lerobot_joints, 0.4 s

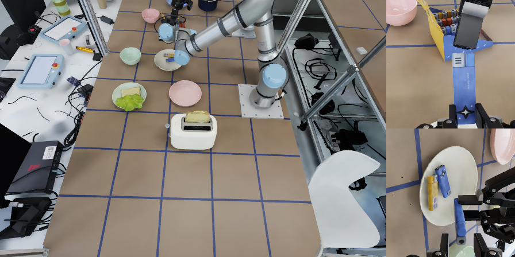R joints 89 -75 118 -153 -46 -168, 570 -70 175, 26 68 -68, 0 71 71, 31. L joints -95 -116 -105 -44 45 83, 571 0 123, 0 -71 -71, -100 0 1, 24. Camera 456 1138 999, -4 -49 -87, -100 -1 5
{"right_j1.pos": 88.6, "right_j2.pos": -74.7, "right_j3.pos": 117.7, "right_j4.pos": -152.8, "right_j5.pos": -46.3, "right_j6.pos": -167.6, "right_grip.pos": 35, "left_j1.pos": -95.0, "left_j2.pos": -116.4, "left_j3.pos": -104.8, "left_j4.pos": -44.0, "left_j5.pos": 45.4, "left_j6.pos": 83.0, "left_grip.pos": 28}

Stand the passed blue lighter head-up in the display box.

{"right_j1.pos": 90.9, "right_j2.pos": -72.4, "right_j3.pos": 117.6, "right_j4.pos": -156.1, "right_j5.pos": -47.7, "right_j6.pos": -165.5, "right_grip.pos": 28, "left_j1.pos": -95.0, "left_j2.pos": -116.4, "left_j3.pos": -104.8, "left_j4.pos": -44.0, "left_j5.pos": 45.4, "left_j6.pos": 83.0, "left_grip.pos": 0}
